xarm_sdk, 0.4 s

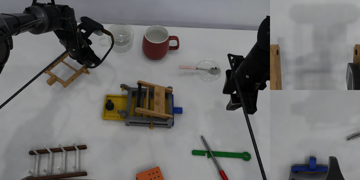R 336 -234 154, 0 10 -100, -100 -3 0, 39. L 505 159 60, 16 -14 -98, -56 -83 3, 7. Camera 8 -16 694, 54 3 -84, 5 -100 0
right.set_servo_cartesian([336.1, -234.5, 154.1, -179.9, 5.7, -88.4])
right.set_gripper_position(333)
left.set_servo_cartesian([505.0, 158.7, 59.7, 178.5, -12.3, -33.9])
left.set_gripper_position(57)

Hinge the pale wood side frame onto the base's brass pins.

right.set_servo_cartesian([336.2, -234.5, 154.2, -179.9, 5.6, -88.4])
right.set_gripper_position(339)
left.set_servo_cartesian([464.2, 133.8, 83.6, 178.5, -15.1, -46.4])
left.set_gripper_position(0)
